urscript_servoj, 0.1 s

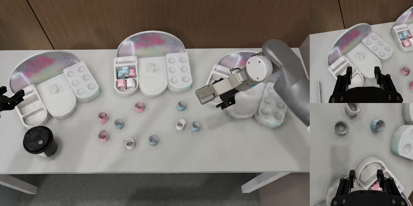R joints 80 46 -85 -75 2 -1 70, 526 -222 88, 17 26 -95, 86 42 27, 45. L joints 4 52 -24 -119 -59 64 -4, 479 368 230, 81 -17 -56, -21 -98 -1, 46. Camera 122 -23 833, 46 0 -89, -1 -100 -1
servoj([1.4045, 0.8022, -1.4806, -1.3114, 0.0337, -0.0134, 1.2144]) # right
rq_move(97) # right
servoj([0.0700, 0.9015, -0.4218, -2.0717, -1.0291, 1.1235, -0.0654]) # left
rq_move(93) # left

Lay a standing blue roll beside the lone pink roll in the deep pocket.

servoj([1.2989, 0.9311, -1.4238, -1.3462, 0.3392, 0.0563, 1.1336]) # right
rq_move(95) # left
